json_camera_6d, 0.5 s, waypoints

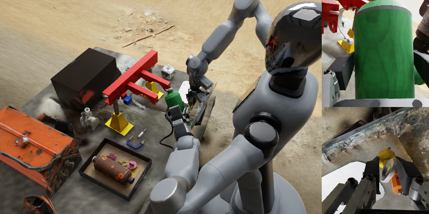R 175 -10 1510, -3 64 77, -76 48 -43, 24. L 71 -9 1276, -11 -60 79, 93 -35 -13, 76. Camera 1189, 1 -66 -75
{"right": {"position": [0.175, -0.010, 1.510], "rotation": [0.644, 0.598, -0.477, -0.765, 0.483, -0.427], "gripper": 0.024}, "left": {"position": [0.071, -0.009, 1.276], "rotation": [-0.353, -0.724, -0.593, 0.929, -0.348, -0.129], "gripper": 0.076}}

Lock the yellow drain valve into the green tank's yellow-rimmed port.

{"right": {"position": [0.182, -0.028, 1.413], "rotation": [0.505, 0.659, -0.557, -0.711, -0.049, -0.702], "gripper": 0.000}, "left": {"position": [0.071, -0.010, 1.276], "rotation": [-0.356, -0.723, -0.592, 0.928, -0.349, -0.131], "gripper": 0.035}}
